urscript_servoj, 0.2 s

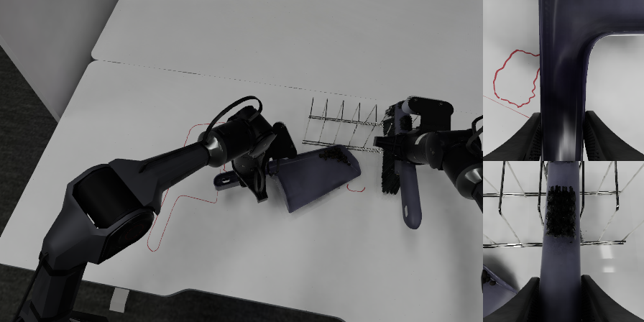R joints 2 113 -79 -9 30 13, 492 -268 126, 53 0 -85, -1 -100 -1, 29. L joints -38 126 -100 8 64 18, 384 57 86, 13 6 -99, -85 -51 -14, 30. Camera 13 -5 822, 48 9 -87, 19 -98 0
servoj([0.0402, 1.9687, -1.3827, -0.1517, 0.5284, 0.2249]) # right
rq_move(181) # right
servoj([-0.6651, 2.1904, -1.7411, 0.1435, 1.1184, 0.3177]) # left
rq_move(179) # left

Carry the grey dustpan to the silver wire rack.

servoj([0.0389, 2.0157, -1.3447, -0.1649, 0.4541, 0.2540]) # right
rq_move(255) # right
servoj([-0.7009, 2.1648, -1.7324, 0.2271, 1.1226, 0.2441]) # left
rq_move(204) # left
